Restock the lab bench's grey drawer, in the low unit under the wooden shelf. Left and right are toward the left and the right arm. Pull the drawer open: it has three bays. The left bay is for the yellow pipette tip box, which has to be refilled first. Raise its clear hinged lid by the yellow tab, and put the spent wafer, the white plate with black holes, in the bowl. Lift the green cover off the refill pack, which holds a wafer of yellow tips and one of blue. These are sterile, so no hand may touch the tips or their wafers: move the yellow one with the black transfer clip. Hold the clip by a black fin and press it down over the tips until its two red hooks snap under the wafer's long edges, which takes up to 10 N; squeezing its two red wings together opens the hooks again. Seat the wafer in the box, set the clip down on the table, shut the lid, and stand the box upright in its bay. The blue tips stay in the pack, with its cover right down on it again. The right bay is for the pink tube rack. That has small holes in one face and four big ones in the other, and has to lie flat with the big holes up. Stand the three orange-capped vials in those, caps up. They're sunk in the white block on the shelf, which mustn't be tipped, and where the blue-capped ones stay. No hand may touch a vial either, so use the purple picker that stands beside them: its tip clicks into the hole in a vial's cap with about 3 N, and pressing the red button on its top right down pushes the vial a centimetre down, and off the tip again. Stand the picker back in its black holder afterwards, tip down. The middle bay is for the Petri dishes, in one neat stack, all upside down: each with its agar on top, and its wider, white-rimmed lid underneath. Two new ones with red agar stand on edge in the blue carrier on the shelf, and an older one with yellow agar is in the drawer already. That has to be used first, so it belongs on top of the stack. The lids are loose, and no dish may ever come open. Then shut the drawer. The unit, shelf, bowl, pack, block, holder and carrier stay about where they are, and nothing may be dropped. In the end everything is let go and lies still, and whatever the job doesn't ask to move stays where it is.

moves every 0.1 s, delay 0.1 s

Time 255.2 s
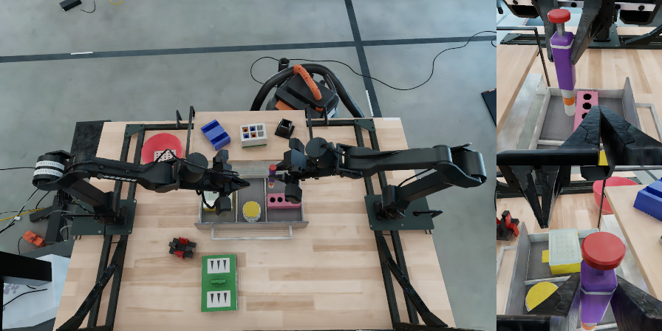C565 R515710335414551510512500599020 L498706330591542506507499400000

R503523487
R502523492
R501522495 L512499502500500499500
R500520499 L523499504
R500515501 L532500505
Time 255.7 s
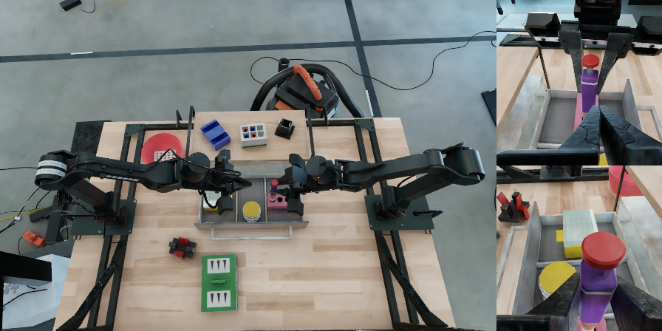C565 R515720331414550508509500600020 L501706330591541506507499400000

R500512500 L535500506
R500509500 L530501505500500499500
R500505501 L525503505
L523508504
L515511502
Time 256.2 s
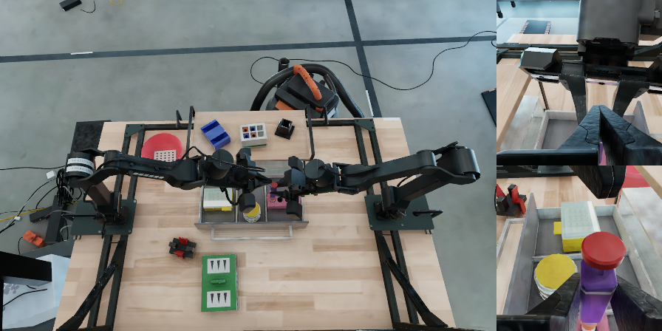C565 R515724332414550509510500600020 L516708332591540506507499400000

L507515501
L502516500
L501517500
L501511500
L500507500
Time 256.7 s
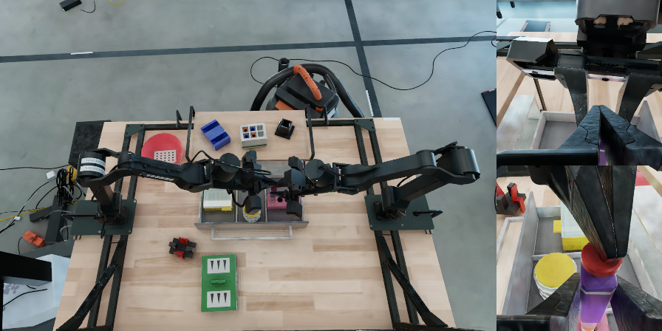C565 R516725332414551509510500600020 L519714333592539506507499400000

L497492500
L495484500
L484483498
L474485496
R500493500 L470493494
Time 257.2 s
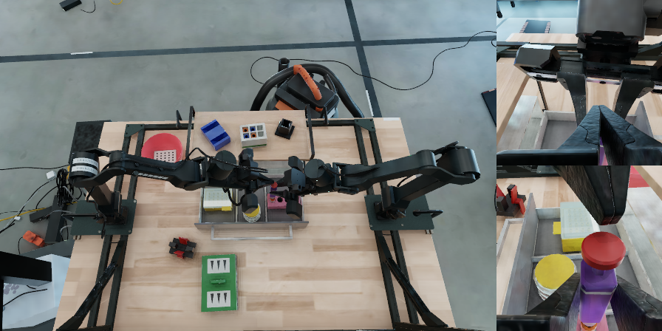C565 R515724332414550509510500599020 L515709332591540506507499400000

R500488499 L474496496
R500487500 L479500496
R500490500 L483499498
R500494500 L488500499
R500493500 L491501499
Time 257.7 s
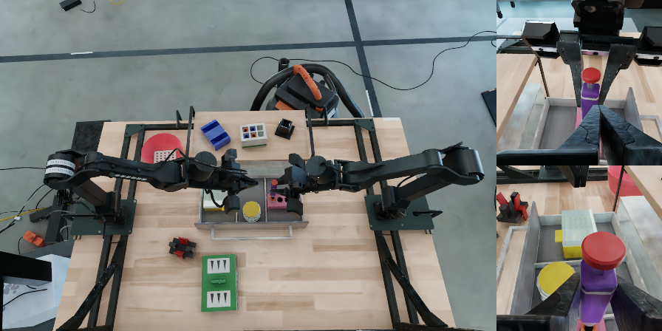C565 R515719332414550509510500600020 L503706330592540506507499400000

R501493499 L492500499
R501493499 L493499499
R500495500 L494500499
R500496500 L495501499
R500495501 L496501499
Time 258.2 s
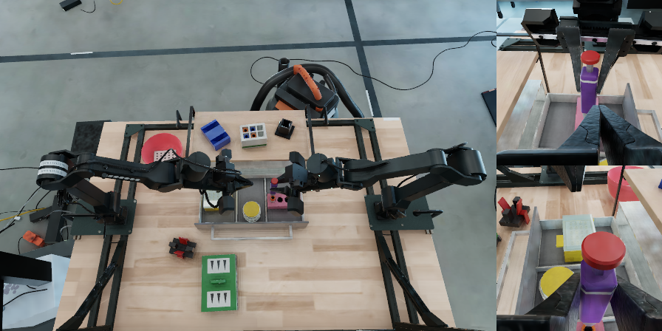C565 R515716331414550508510500600020 L500706330592540506507499400000

R500495500 L496500499
R500496500 L495500499
L497500499
hold
hold
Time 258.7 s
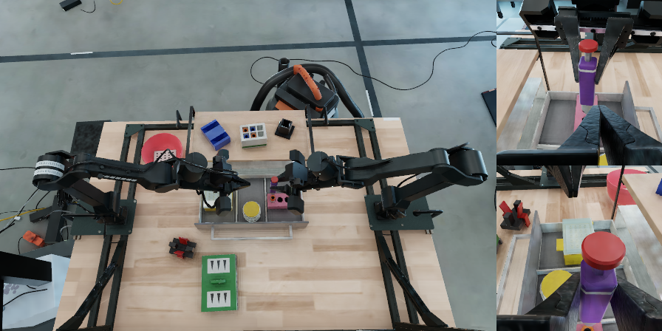C565 R515714332414550509510500600020 L498706330592540506507499400000

hold
R501502500
hold
R498493508500501500490
R495485516500503500490
R491473528500506500490
R488467534500507500490
R487465539500508500490
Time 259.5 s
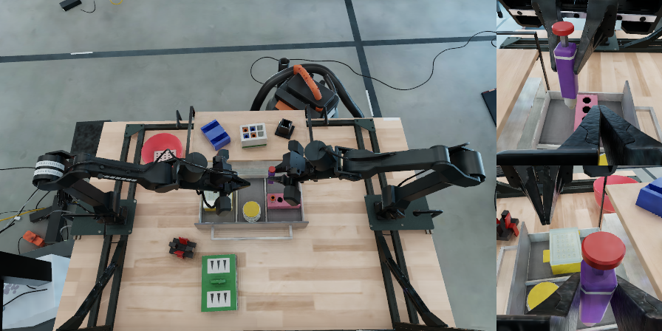C565 R513706339415550514516500599020 L498706330592540506507499400000

R487466540500508500490
R488473537500507499490
R489479533500507500490
R489484530500506500490
R489484531500506500490
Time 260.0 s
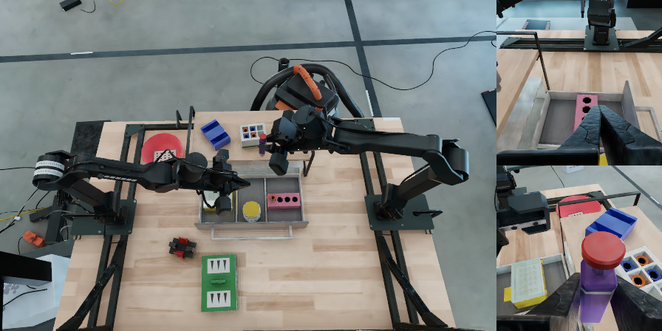C565 R506692358417550524528500596020 L498706330592540506507499400000

R489486532500507500490
R490488530500507500490
R491492527500505500490
R492497525500505500490
R495506514
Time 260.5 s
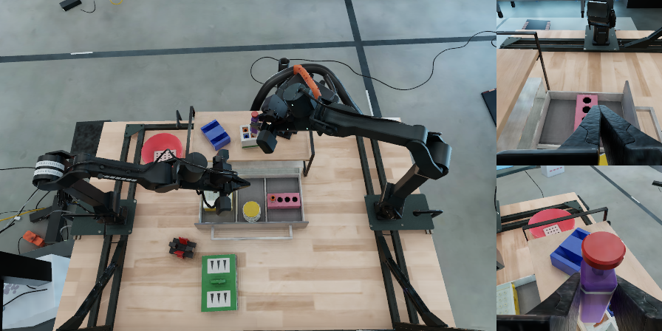C565 R501687372420550533538500592020 L498706330592540506507499400000

R498514505
R500516500
R500515501
R500513500
R500513501
